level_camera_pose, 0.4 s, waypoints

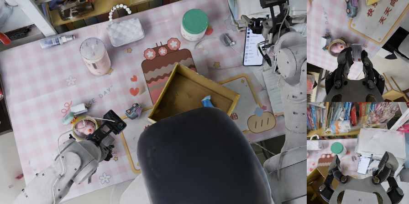R 328 1081 459, -22 57 79, 97 1 26, 120. L -151 1202 65, 20 95 24, 72 2 -69, 24. Camera 1337, 0 99 16, 100 0 0
R582770365478557579597501526120 L462800266520595524572502431024

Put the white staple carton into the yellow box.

R582770365478556580597501526120 L499790289522596515543504410000
